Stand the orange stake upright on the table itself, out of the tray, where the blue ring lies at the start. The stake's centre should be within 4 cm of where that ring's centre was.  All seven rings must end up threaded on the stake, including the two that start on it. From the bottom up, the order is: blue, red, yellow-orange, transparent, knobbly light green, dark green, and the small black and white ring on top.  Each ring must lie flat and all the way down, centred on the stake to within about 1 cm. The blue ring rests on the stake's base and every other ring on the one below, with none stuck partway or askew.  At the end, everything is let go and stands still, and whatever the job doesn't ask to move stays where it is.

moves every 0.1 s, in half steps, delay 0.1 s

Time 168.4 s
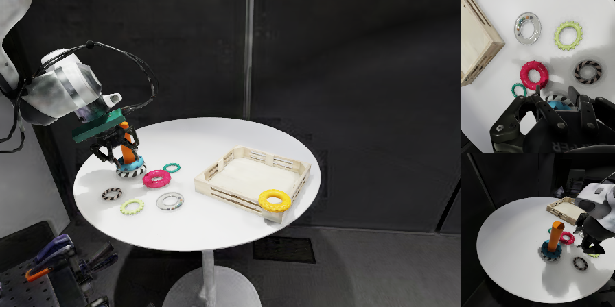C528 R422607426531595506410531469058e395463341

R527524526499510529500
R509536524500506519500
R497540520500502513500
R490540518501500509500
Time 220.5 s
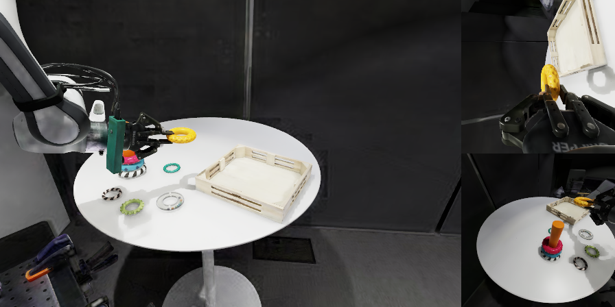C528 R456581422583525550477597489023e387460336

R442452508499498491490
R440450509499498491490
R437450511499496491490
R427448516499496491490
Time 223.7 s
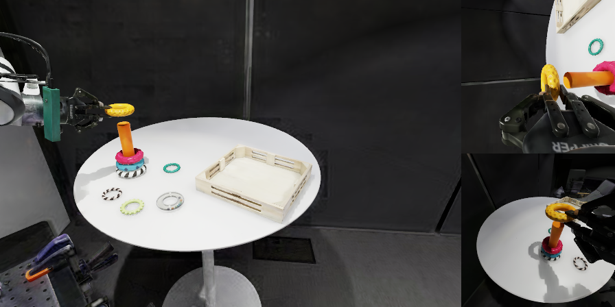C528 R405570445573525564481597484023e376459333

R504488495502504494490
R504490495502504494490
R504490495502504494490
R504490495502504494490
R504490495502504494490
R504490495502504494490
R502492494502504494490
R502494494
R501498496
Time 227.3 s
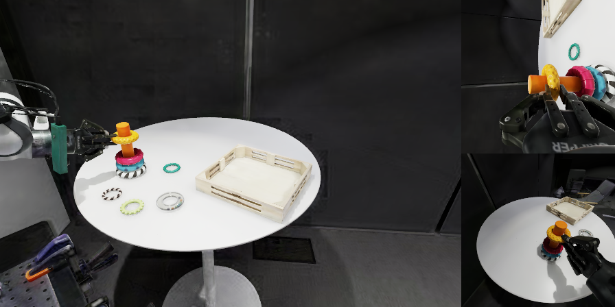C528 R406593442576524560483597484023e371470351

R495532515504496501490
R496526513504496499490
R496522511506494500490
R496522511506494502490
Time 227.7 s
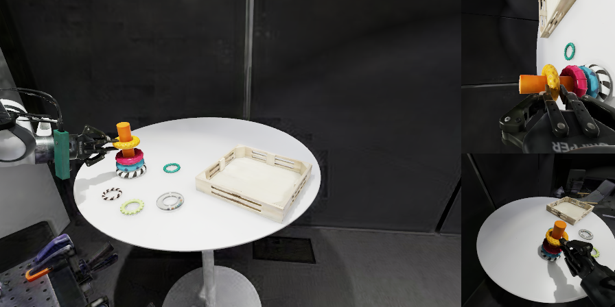C528 R406598443576523560483597484023e370474356

R495524509504494501490
R497522509504496501490
R496516511504496501490
R496510511504496501490
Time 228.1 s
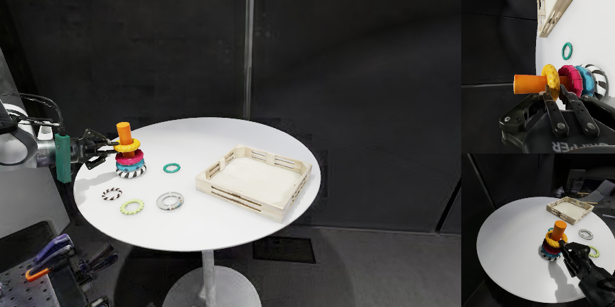C528 R406601443576523560483597484023e369476357

R497506509504496501490
R496504507504496501490
R496504507504496501490
R496504507504496501490
R497504508504496501490
R498504506504496501490
R498502506504496501490
R498502506504496501490
R498502506504496501490
R498502506504496501490
R498502506504496501490
R498502506504496501490
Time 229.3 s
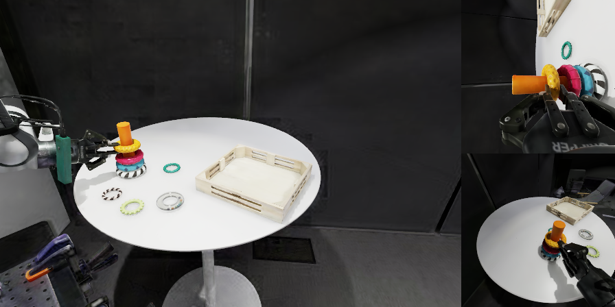C528 R405602444576523561483597484023e369477358

R499502504
hold
hold
hold
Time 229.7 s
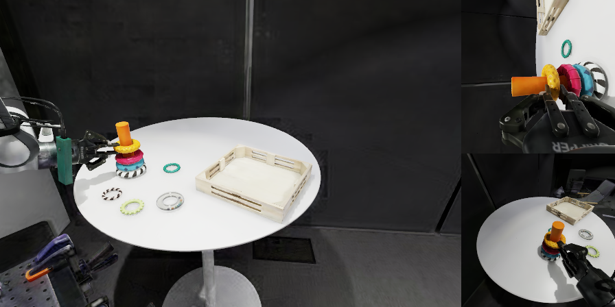C528 R405602444575522562483597485023e369477359

hold
hold
hold
hold
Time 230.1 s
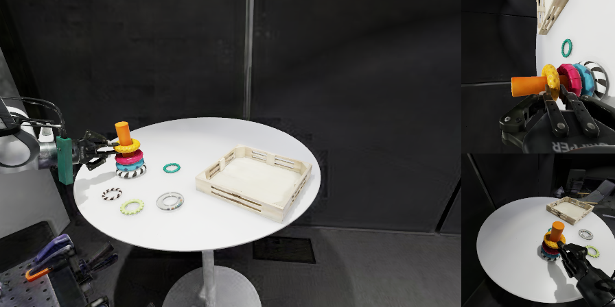C528 R405602444575522562483597486023e369477359

hold
hold
R500500500499500502514
R500500500499500502510
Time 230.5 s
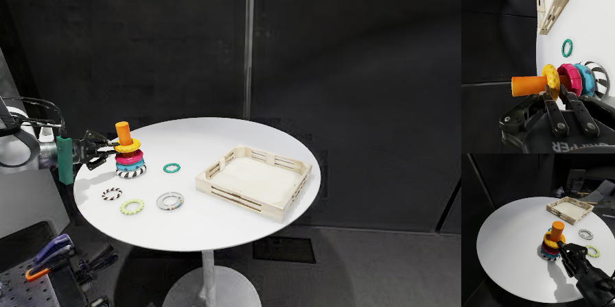C528 R405602444575522562483598486023e369477359

R500500500499500502510
hold
R491500490
R482502484
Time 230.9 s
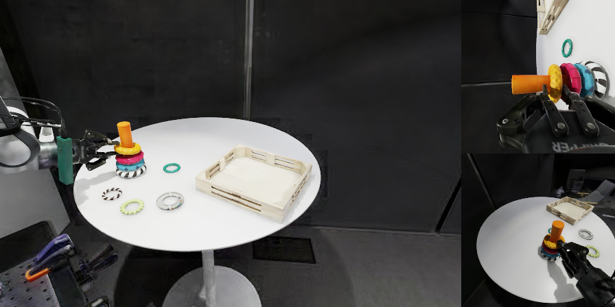C528 R405602444575522562483598486033e368477359

R471500473
R465496467
R466490457497502503540
R473484449494506506540
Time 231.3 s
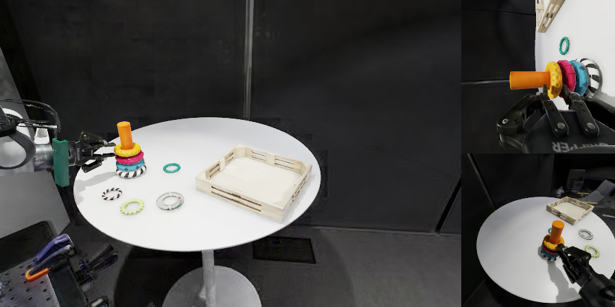C528 R402603443574523563483597485033e367477358

R498482449482510515540
R519484449471514524540
R537486453462514532533
R551486456458516537524
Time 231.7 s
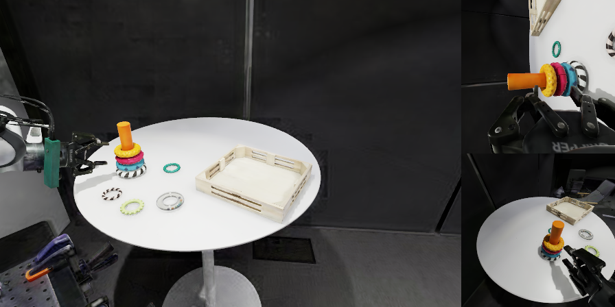C528 R400604437574532559476595479069e369473354

R555486455456516538514
R553488455456514538505
R546492456456512538500
R544494458458512539500
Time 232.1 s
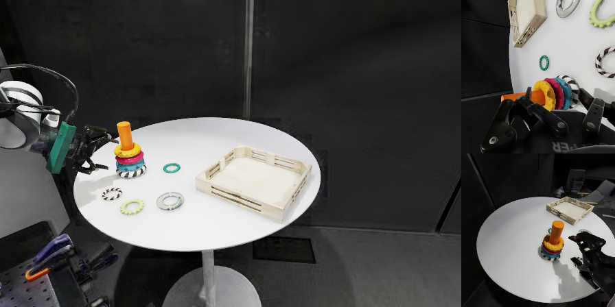C528 R408604433570556544458583463088e377466347

R544496456459512539500
R546496458463514540500
R552496458467516542500
R556496458473518544500
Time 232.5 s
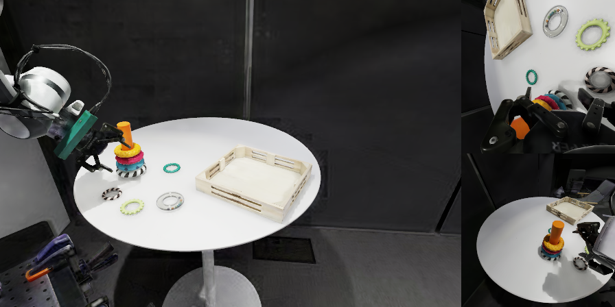C528 R417605426561575524440564452088e384463342

R562496460475520544500
R565496458477520545500
R565496458477520543500
R561494462479520544500
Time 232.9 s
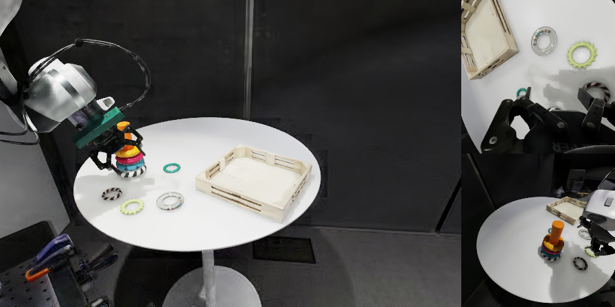C528 R428607419546589504422542453088e390462340

R563494464485518544500
R568494466490518541500
R553494475494512530500
R555496474501512528500
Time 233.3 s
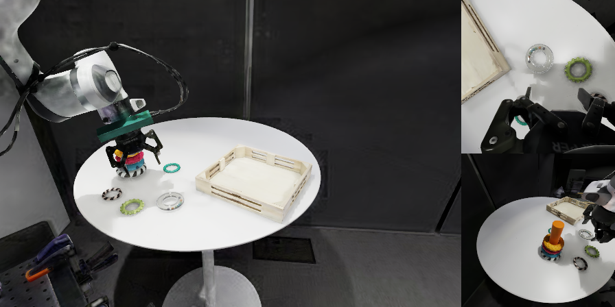C528 R437607413528596494411523460088e396462338

R555500474509514530500
R554500476511514529500
R559512475514514528500
R554520482515512524500
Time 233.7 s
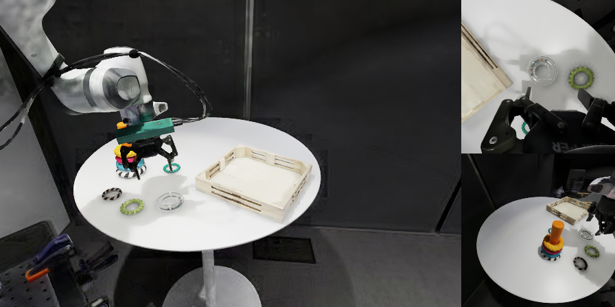C528 R447608406512599493405509469088e401462336

R546526490514510522500
R531522502511506516500
R519524513509502510500
R509526522509500505500
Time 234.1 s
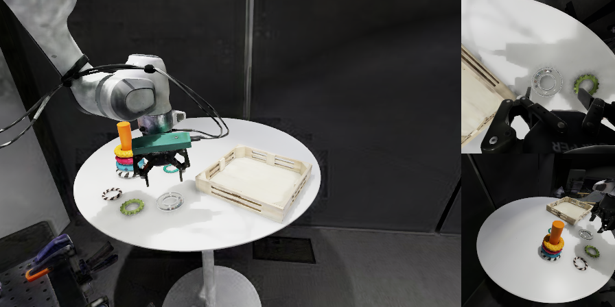C528 R454611400502600496403500474088e407463335

R504526525508500503500
R503524522508500503500
R508522522506500502500
R508518520506500502500
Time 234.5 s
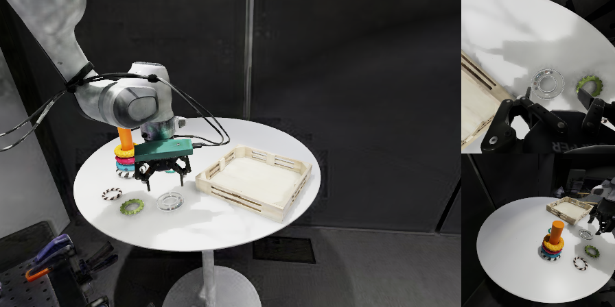C528 R453615401501600497403500474088e409465337

R510518520506500502500
R510516520506500500500
R510512520506500500500
R511506518506500500500
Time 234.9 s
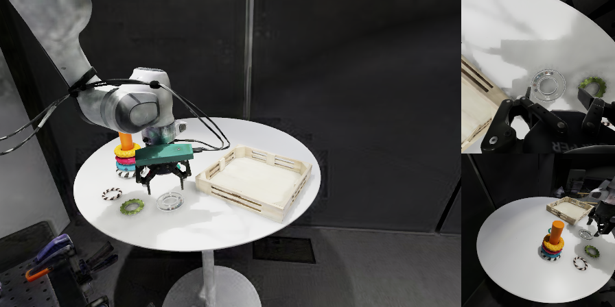C528 R453618401500600497403499474088e410466339

R511502518506500500500
R511498518506500500500
R511496518506500500500
R511496516
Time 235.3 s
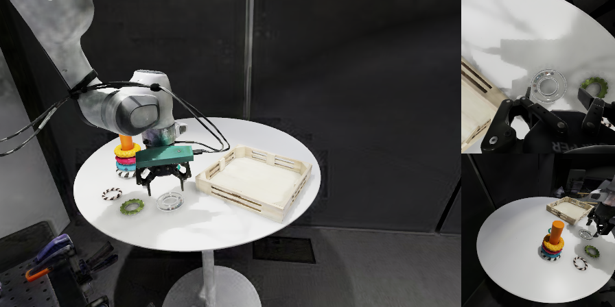C528 R453620401500600497403499474088e411467340

R511496516
R508498513
R506500513
R504500512
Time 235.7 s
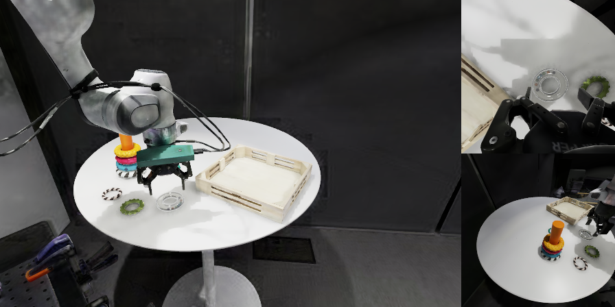C528 R454619402501600498403500475088e411467340

R505500510
R504500508
R504500508
R502498507
R502498507
R502498507
R503498505
R503498505
R503500505
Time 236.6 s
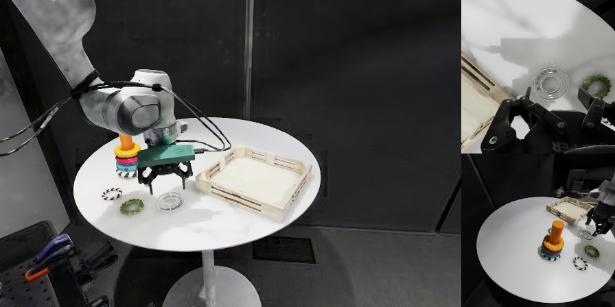C528 R454619403501600499403500474088e412467340

R503500505
R503500505
R501500504
R501500504
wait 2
